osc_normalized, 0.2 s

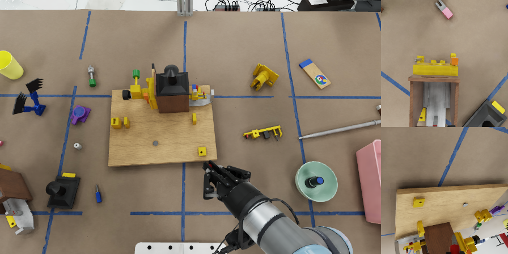R 305 -70 186, 65 48 -58, -34 87 35, 13. L 268 499 184, -5 -5 -100, 61 -79 0, 0. Camera 187 -18 796, 35 -1 -94, 0 -100 1

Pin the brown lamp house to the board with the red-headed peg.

[0.000, 0.000, 0.000, 0.000, 0.000, 0.000, 1.00, -0.004, 0.037, -0.045, -0.003, -0.003, -0.015, 0.09]
